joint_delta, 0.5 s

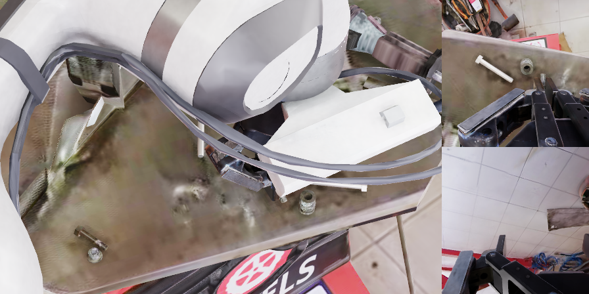R joints -1 -63 -9 -159 -5 126 -6, 351 -437 -99, 49 1 -87, 0 100 1, 88. L joints 6 -8 -15 -90 -2 83 -69, 491 288 26, 1 -1 -100, -87 50 -1, 10. Camera 13 55 810, 50 31 -81, 53 -85 1

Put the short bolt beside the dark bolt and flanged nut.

L501425555459494461743490
